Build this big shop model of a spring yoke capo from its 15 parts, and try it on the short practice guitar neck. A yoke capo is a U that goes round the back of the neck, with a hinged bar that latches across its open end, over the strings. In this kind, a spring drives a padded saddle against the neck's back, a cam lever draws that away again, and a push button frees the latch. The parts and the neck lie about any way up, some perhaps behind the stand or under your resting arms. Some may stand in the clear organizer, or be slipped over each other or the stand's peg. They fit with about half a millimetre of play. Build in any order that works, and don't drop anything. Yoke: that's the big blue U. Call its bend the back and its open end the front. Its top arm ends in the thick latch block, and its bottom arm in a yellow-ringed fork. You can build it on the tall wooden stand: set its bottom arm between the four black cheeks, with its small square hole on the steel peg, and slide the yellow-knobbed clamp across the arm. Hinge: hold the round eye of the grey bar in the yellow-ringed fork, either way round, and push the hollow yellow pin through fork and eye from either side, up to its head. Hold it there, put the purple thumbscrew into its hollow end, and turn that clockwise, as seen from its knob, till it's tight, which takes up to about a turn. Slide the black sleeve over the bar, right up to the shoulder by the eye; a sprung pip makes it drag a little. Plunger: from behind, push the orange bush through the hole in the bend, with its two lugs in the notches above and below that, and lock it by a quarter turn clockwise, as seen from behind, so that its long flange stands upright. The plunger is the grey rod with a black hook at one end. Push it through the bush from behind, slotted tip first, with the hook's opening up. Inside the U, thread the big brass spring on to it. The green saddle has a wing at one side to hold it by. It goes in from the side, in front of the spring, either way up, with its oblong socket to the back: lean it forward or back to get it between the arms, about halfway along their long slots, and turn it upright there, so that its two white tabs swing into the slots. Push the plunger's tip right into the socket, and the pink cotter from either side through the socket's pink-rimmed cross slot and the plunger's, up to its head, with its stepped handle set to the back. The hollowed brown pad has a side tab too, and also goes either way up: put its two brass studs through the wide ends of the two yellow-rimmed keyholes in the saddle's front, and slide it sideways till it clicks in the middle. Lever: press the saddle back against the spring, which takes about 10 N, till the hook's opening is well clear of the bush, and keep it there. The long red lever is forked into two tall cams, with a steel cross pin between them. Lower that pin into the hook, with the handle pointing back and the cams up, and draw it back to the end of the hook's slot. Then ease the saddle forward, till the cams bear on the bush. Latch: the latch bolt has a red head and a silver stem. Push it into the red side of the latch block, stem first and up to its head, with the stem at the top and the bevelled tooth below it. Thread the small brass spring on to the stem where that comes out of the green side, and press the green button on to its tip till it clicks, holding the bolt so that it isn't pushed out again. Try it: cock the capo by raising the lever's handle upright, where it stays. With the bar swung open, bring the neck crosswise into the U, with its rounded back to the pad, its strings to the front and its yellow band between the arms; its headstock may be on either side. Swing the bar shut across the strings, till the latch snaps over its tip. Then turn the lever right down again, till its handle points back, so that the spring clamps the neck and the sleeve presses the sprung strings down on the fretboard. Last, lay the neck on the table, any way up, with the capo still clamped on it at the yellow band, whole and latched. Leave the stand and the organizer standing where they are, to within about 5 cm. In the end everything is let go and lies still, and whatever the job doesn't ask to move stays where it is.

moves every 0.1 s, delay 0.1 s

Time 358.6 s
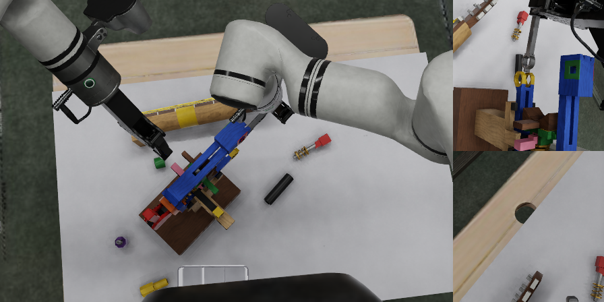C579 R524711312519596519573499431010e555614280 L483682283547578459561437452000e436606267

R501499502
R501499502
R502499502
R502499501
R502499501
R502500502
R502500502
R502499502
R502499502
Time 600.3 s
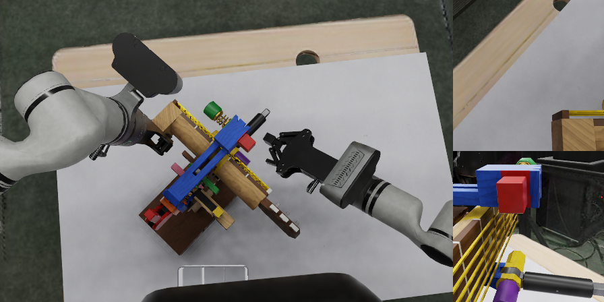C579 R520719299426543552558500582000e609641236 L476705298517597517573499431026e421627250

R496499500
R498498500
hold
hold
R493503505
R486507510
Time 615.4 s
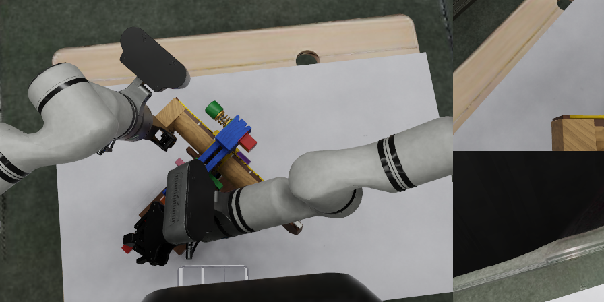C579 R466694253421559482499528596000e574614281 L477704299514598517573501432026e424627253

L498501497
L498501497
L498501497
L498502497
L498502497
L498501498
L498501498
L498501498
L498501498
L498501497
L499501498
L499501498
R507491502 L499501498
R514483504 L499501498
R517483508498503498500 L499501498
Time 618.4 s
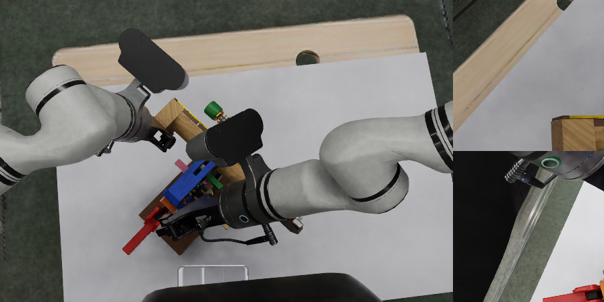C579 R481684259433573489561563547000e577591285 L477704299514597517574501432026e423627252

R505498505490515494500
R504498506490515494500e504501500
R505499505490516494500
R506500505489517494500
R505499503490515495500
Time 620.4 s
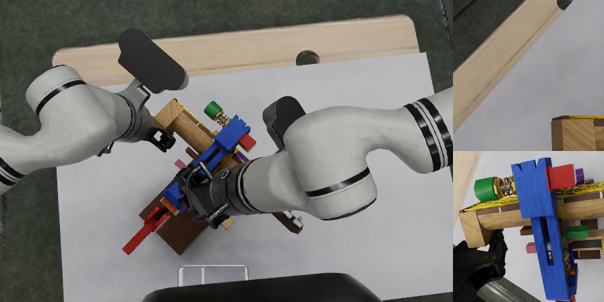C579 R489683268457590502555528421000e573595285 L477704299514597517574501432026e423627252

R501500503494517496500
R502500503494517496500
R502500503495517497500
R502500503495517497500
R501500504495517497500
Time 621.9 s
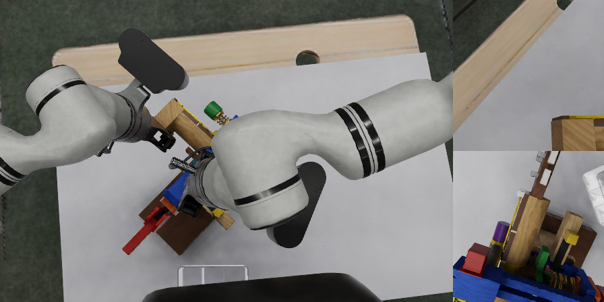C579 R491684274478597511459501409000e559597284 L477704299514597517574501432026e423627252

R499502502498518498500
R498502502498518498500e487508497
R499502502498518498500e487508496
R499501500499510499500
hold
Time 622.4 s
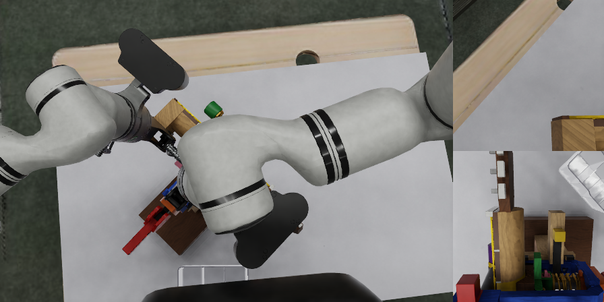C579 R490685275485598514432500426000e553599283 L477704299514597517574501432026e423627252

hold
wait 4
R510507491496500496530
R520514481492500491530
R520514481492500492522
R514520486494500494505
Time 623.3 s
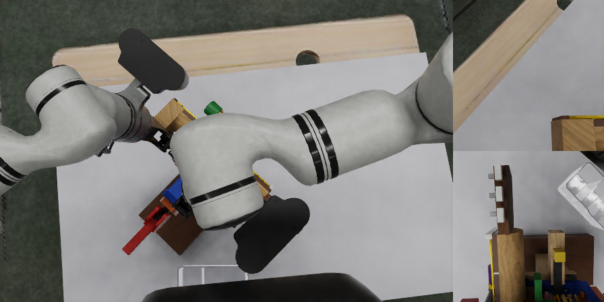C579 R495688271492599508432500427027e551601282 L477704299514597517574501432026e423627252

R511527490495500495500
R508527490495499496500
R505517493497499498500
R502514496
R501515498499500499500
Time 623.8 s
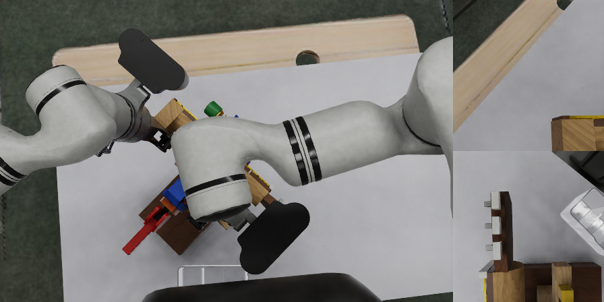C579 R499699267499600501432500427029e550607281 L477704299514597517574501432026e423627252

R501514498
R500511497
R500509498
R500507499
R500507500
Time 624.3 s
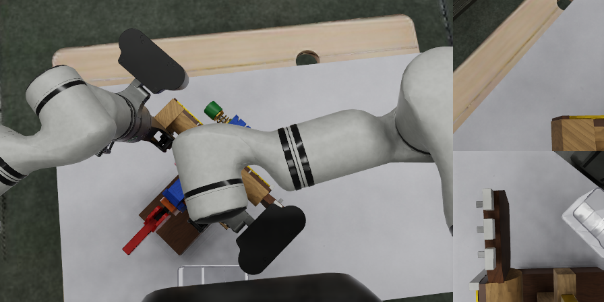C579 R500704266500600500432500427029e550610280 L477704299514597517574501432026e423627252

R500507499
R500507499
R500506499
R500504500
R500501499
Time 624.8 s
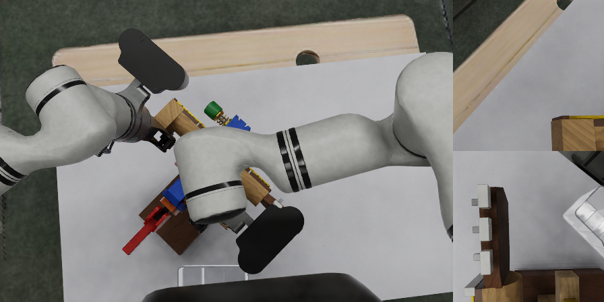C579 R500707266500600500432500427029e550612279 L477704299514597517574501432026e423627252

R500501499
R501501499
R501500500500500500471
R500500500500500500471
R500500500500500500484
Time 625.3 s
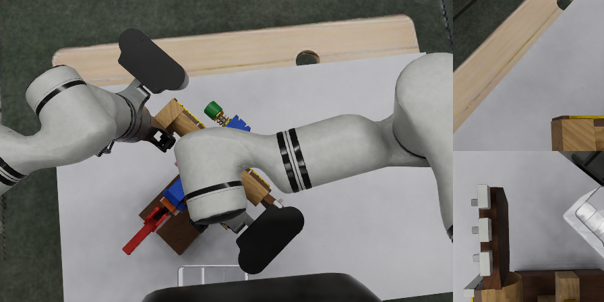C579 R500708266500600500432500427016e550612279 L477704299514597517574501432026e423627252

R501500500500500500488
R501500500500500500488
R500500500500500500488
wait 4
R505500496
R509500492
R510500491
R508500492
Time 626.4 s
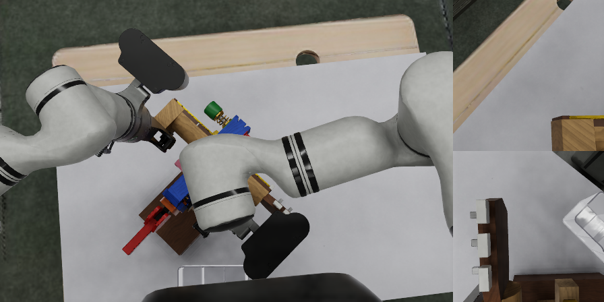C579 R502707264500600500431500427014e551612280 L477704299514597517574501432026e423627252

R506500494
R505500495
R505500495
R506500495
R504500496
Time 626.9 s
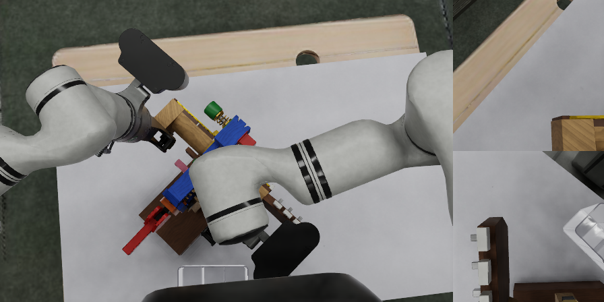C579 R504707261500600500431500427014e553613280 L477704299514597517574501432026e423627252

R504500497
R505500496
R504500496
R503500497
R503500497
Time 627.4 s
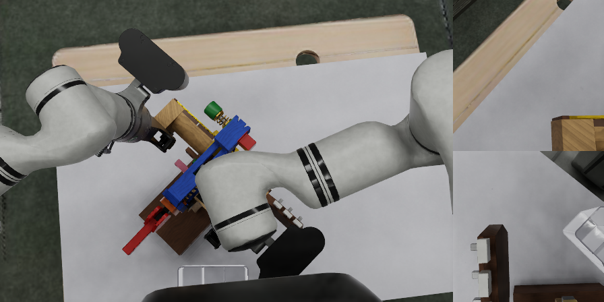C579 R505707260499600501431500427014e554613280 L477704299514597517574501432026e423627252

R503500497
R503500497
R503500497
R503500497
R503500497
R503500497
R502500499500500500514
R500500500500500500514
R500488501500500500511
R500476500
R500474504501503500500
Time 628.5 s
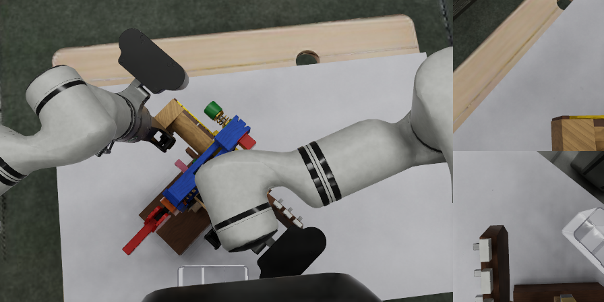C579 R505704260499600501431500427026e554611281 L477704299514597517574501432026e423627252

R501476508502506500500
R502479513504511500500
R502482517506516500500
R501484517506517500500
R501485517506516500500
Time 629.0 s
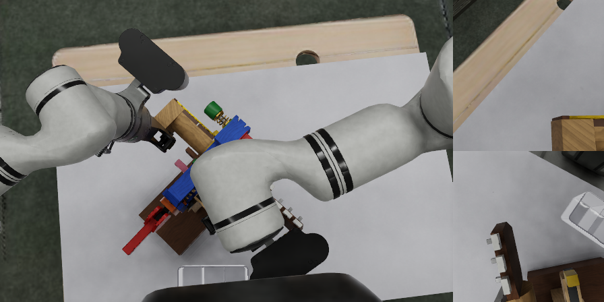C579 R505693266500600507418504443026e554604282 L477704299514597517574501432026e423627252

R501486516506517500500e495498499
R501486515506517500500e494499499
R502488514506517500500
R501488514506517500500
R501489513506517500500
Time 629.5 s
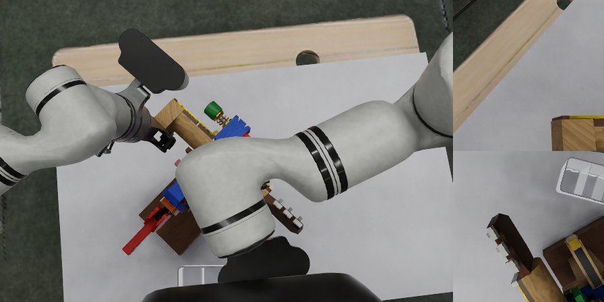C579 R506686274504598518404508474026e551602282 L477704299514597517574501432026e423627252

R501489512506517500500
R501490511506516499500
R501490511506516500500
R502491509506517500500
R502491510506517500500
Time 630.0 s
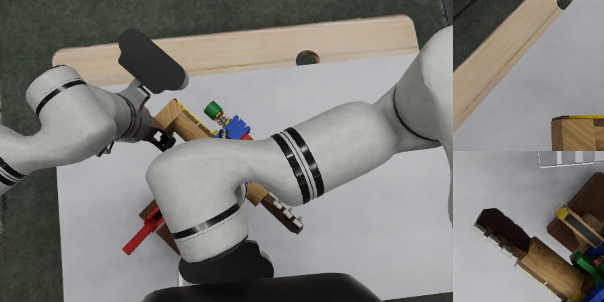C579 R507680280511596526401509508026e545599280 L477704299514597517574501432026e423627252

R501492509506517500500
R502493508506517500500e488502494
R501494507506517500500e488502494
R502494507505517499500
R502494506505517500500
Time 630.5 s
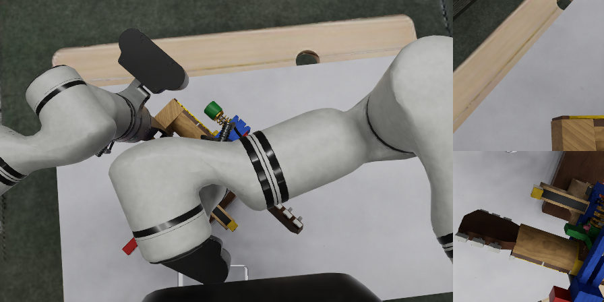C579 R508677285521593532409506542026e540598278 L477704299514597517574501432026e423627252

R502495505506517500500
R502497504506517500500
R502498503506517500500
R501499501503509499500e492493495
Re497493498
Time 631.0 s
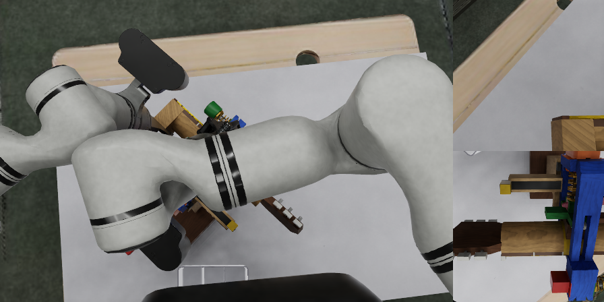C579 R509675288531589533426500568026e534597274 L477704299514597517574501432026e423627252

hold
hold
hold
R490511497496500505516
R479522494492500508516
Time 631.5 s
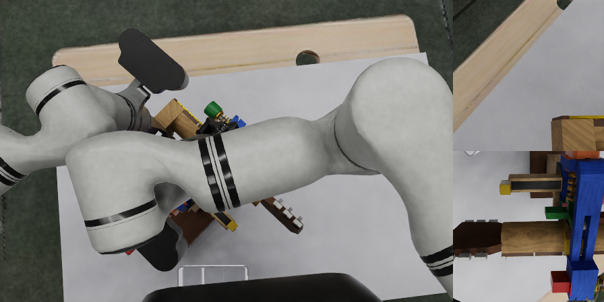C579 R508675287530590532427500568029e533596274 L477704299514597517574501432026e423627252

R480521495492500507509
R484520495493500506500
R486519496494500506500
R488516497495500505500
R493509498497500503500
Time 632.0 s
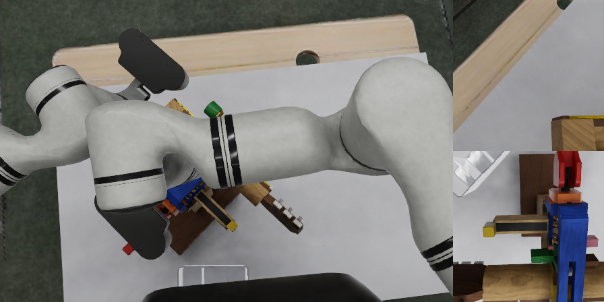C579 R500685285519596521427500568041e535601275 L477704299514597517574501432026e423627252

R498509499
R500511500
R501511501
R500506501e500497501
R500505500e500496501
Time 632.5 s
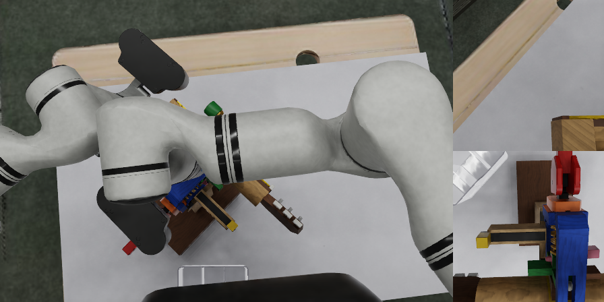C579 R499690286518597519427500568041e536604275 L477704299514597517574501432026e423627252

R500505501
R501506501
R501506501
R501507501
R501505500
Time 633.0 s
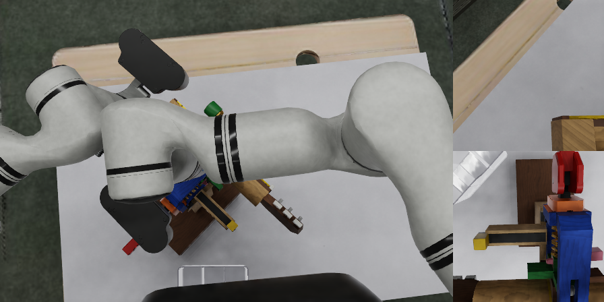C579 R499693286517597519427500568041e536604275 L477704299514597517574501432026e423627252

R500502499
hold
hold
hold
R500500500500499500460
R500500500500499500460
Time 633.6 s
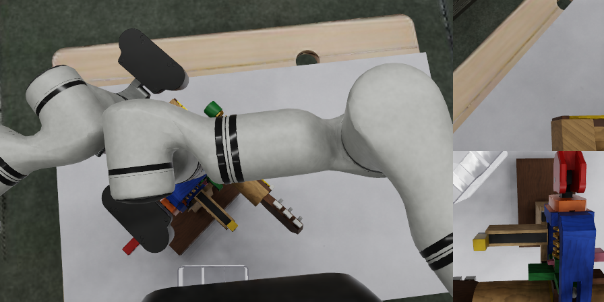C579 R499693286518597519427500568034e536604275 L477704299514597517574501432026e423627252

R500500500500500500473
R500500500500500500476
R500500500500500500476
R500500500500500500476
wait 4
L500500500500500500514
L500500500500500500514
L500500501500500500511
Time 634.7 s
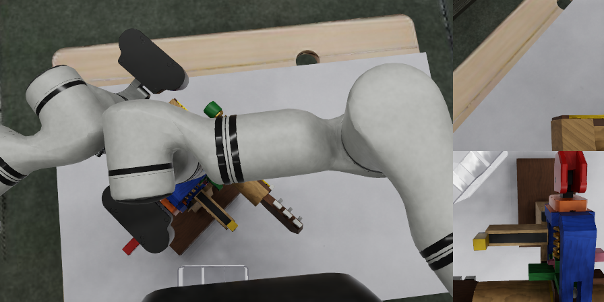C579 R499693286518597519427500568026e536604275 L477704298514598516573501432031e423627252

L501500503
L501499502
L501499503
L501499503
L499490501
L498480499
L496476501
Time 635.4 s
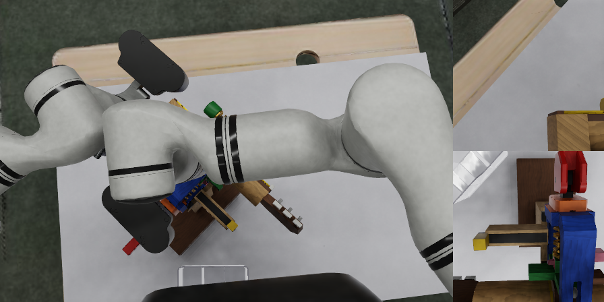C579 R499693286518597519427500568026e536604275 L477702297514598516573500432038e423626252

L496476500
L498486501
L499495503
L499498503
L499498503
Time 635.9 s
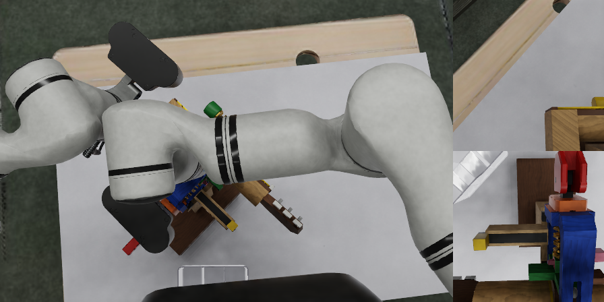C579 R499693286518597519427500568026e536604275 L476695296514598516573500432038e420623253

L500499503
L500499503
L500498503
L500498503
L500499503
L500499503
L500498503
L500498503
L500499503
L500499503
L500498503
L500498503
L500499503
L500499503
L500499503
L500498504
L500498504
L500499503
L500499502
L500499502
L500499502
L485487504503503494500
L469475505505505487500
L459481498505503486500
L467490490504503488500
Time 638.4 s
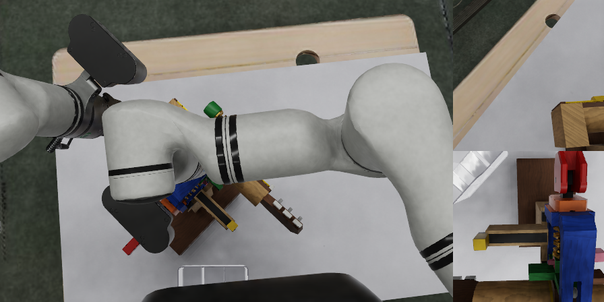C579 R499693286518597519427500568026e536604275 L469689297527594520568496427038e411621245

L475494489502502491500
L482497491502501493500
L486501490502500494500
L489503490501500495500
L491502493501501496500
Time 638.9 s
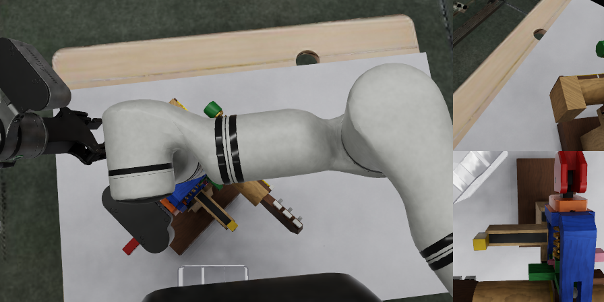C579 R499693286518597519427500568026e536604275 L458687292542588522563490423038e400622227

L492501495501500497500
L493500496501500498500
L495500497501500498500
L495500497501500498500
L495501497500500498500
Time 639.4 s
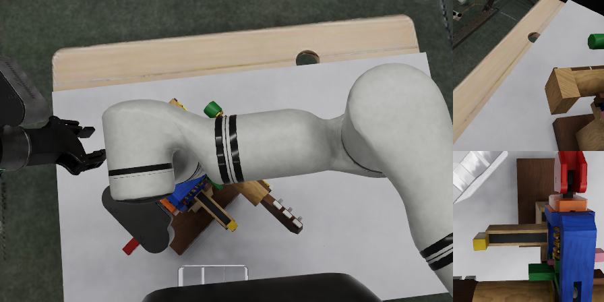C579 R499693286518597519427500568026e536604275 L455688289546586523561488422038e399623221

L494501497500500498500
L496500498
L498500500
hold
hold
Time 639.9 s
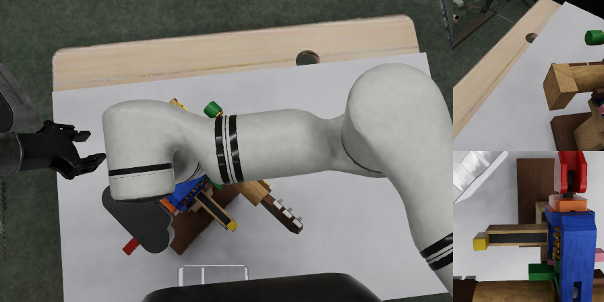C579 R499693286518597519427500568026e536604275 L454688288548585523560487421038e399623219

hold
R500498500
R500495500
R500493500
R500492500
R500492500
R500492501
R501489501
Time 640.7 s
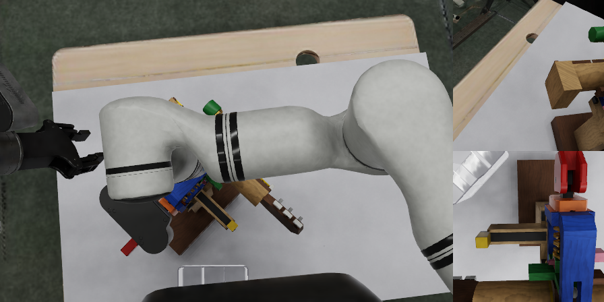C579 R499691286517597519427500568026e536602275 L454688288548585523560487421038e399623219

R501486501
R501483501
R500482501
R500489501
R501496501
